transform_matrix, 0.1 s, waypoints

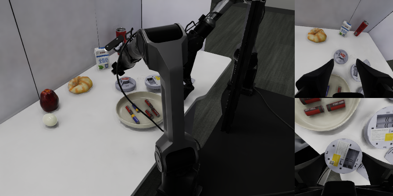R 198 -106 42, 13 14 -98, 74 -67 0, 97. L 389 2 161, 59 -49 -64, -30 -87 39, 61. Camera -159 683 651, 43 -67 -60, -84 -54 -1
right matrix: 0.655 0.745 0.129 0.198 0.731 -0.667 0.144 -0.106 0.193 0.000 -0.981 0.042; gripper: 0.097
left matrix: 0.747 -0.304 0.592 0.389 0.037 -0.869 -0.493 0.002 0.664 0.390 -0.638 0.161; gripper: 0.061

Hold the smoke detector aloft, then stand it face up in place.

right matrix: 0.657 0.740 0.147 0.205 0.702 -0.671 0.238 -0.084 0.274 -0.053 -0.960 0.113; gripper: 0.078
left matrix: 0.867 0.142 0.478 0.336 0.432 -0.692 -0.578 0.038 0.249 0.708 -0.661 0.209
